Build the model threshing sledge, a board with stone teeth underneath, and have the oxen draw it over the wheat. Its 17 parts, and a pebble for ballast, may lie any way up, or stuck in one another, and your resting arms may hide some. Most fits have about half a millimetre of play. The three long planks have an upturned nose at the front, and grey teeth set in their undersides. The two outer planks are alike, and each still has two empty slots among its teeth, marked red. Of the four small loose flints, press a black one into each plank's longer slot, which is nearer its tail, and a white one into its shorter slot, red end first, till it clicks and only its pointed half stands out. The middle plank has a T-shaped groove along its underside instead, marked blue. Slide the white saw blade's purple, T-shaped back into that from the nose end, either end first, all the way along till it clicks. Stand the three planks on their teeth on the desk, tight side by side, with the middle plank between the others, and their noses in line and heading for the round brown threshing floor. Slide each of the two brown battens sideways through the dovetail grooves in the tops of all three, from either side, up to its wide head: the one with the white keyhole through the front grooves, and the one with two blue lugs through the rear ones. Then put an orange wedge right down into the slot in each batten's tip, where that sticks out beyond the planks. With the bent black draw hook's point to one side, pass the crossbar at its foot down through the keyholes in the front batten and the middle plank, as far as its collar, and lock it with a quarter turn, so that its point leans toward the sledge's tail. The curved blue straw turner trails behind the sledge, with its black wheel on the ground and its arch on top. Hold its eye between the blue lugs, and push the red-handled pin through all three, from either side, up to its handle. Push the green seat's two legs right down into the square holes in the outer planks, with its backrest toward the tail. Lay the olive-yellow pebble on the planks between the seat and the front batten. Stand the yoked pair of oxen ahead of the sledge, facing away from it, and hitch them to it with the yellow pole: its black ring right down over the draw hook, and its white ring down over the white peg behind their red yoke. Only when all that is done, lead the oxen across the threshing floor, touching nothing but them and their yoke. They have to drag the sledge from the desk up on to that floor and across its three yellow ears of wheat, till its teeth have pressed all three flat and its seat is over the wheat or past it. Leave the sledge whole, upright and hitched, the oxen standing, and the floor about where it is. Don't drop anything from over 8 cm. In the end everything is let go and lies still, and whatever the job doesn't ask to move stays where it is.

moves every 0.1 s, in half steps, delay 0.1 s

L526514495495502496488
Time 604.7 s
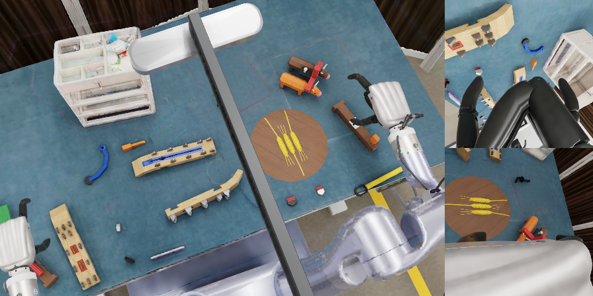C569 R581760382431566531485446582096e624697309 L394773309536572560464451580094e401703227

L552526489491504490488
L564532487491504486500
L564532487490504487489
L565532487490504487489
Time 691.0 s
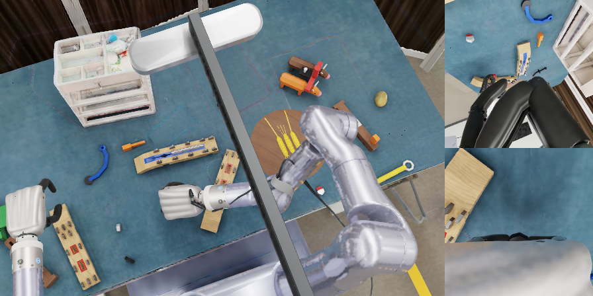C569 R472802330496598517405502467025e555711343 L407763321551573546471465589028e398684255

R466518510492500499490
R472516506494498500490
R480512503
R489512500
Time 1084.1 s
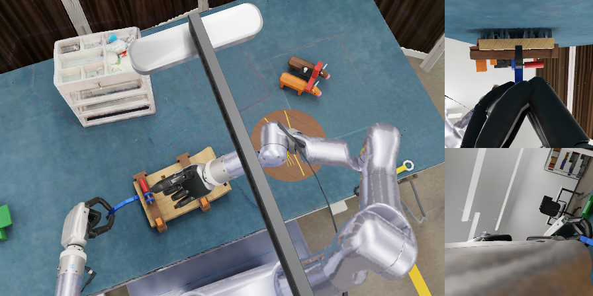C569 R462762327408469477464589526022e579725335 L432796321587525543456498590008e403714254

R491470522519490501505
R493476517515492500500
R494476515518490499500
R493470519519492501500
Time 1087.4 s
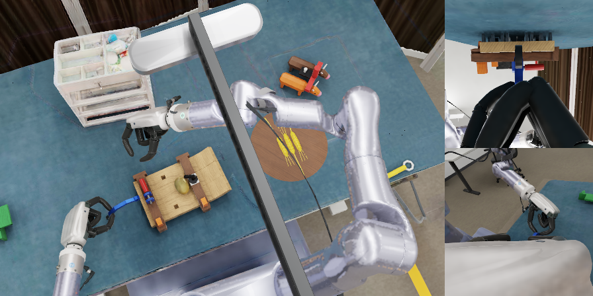C569 R453754343462550422418521553024e563705345 L432796321587526542457498590008e404714254

R494522504529478499500
R492520503528478500500
R493522501530478501500
R493524501530478501500
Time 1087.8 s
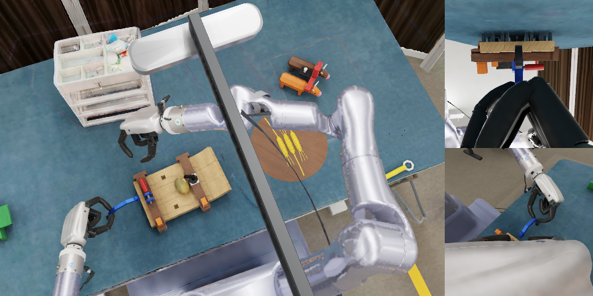C569 R453759344475567430410511542024e561705345 L432796321587526542457498590008e404714254

R494526500530476501500
R492526499528476500500
R492528499527476502500
R493528497527476502500e493516495
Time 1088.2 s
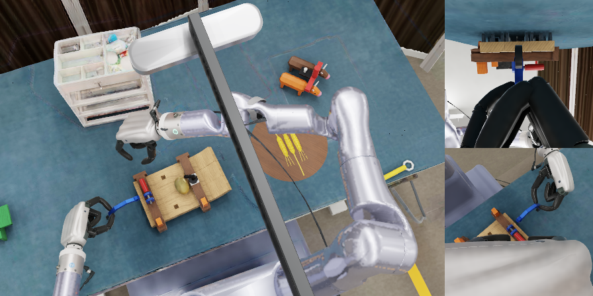C569 R451764344487581443403502526024e560706345 L432796321587526542457498590008e404714254

R495532496525476501500e493516495
R495534496523476503500
R496536494523474503500
R495534491523474503500
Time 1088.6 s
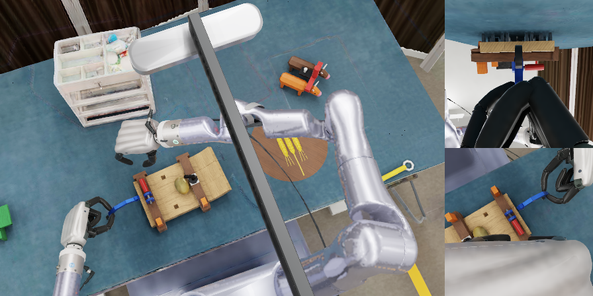C569 R451773343497592461400498503024e558708344 L432796321587526542457498590008e404714254

R496534494522474504500
R496536494522474504500
R494538487516476504500
R496540483512476503500
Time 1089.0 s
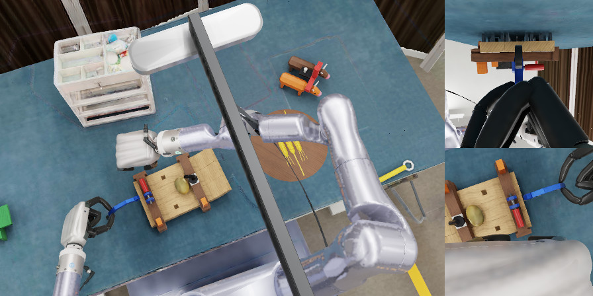C569 R450779344500598480401497484024e557713342 L432796321587526542457498590008e404714254

R498536484512478503500
R498530488512480503500
R499524491510484502500
R499514493502492501500
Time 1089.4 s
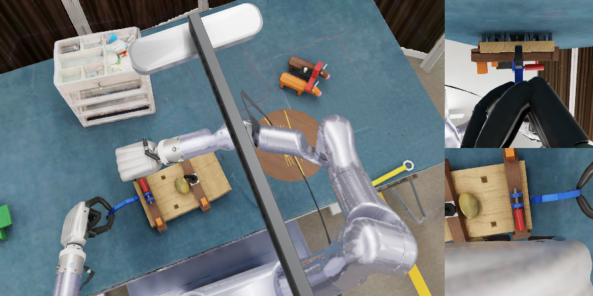C569 R450786342501600491405498468024e557725337 L432796321587526542457498590008e404714254

R498512495502494501500
R498512495506492500500
R499514493506490500500
R500514496508490501500
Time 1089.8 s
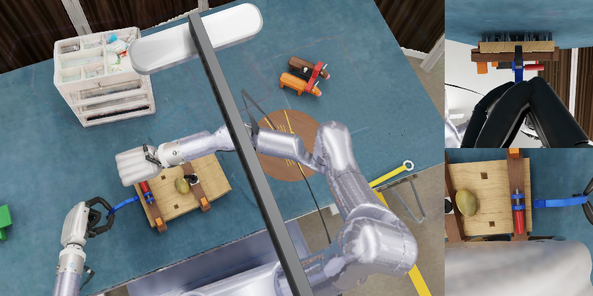C569 R450788342501600497407499462024e556728335 L432796321587526542457498590008e404714254

R500516496506492500500
R500512496504492500500
R500506496
R498500495
